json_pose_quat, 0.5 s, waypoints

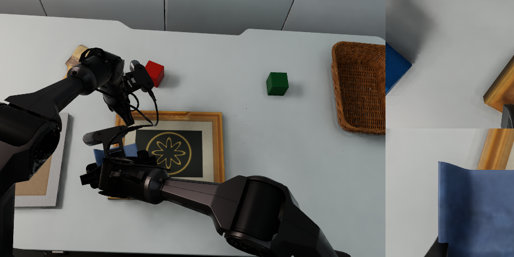R 254 130 75, 37 13 -92, 31 -95 -2, 88. L 427 151 48, 7 2 -100, -86 -50 -7, 0. Camera 3 1 852, 42 -5 -91, 0 -100 6
{"right": {"position": [0.254, 0.130, 0.075], "rotation": [0.039, -0.968, -0.150, -0.198], "gripper": 0.088}, "left": {"position": [0.427, 0.151, 0.048], "rotation": [0.028, -0.865, 0.500, -0.025], "gripper": 0.000}}

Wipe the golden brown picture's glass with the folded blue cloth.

{"right": {"position": [0.251, 0.132, 0.069], "rotation": [0.029, -0.972, -0.140, -0.188], "gripper": 0.046}, "left": {"position": [0.430, 0.144, 0.051], "rotation": [0.024, -0.870, 0.491, -0.025]}}
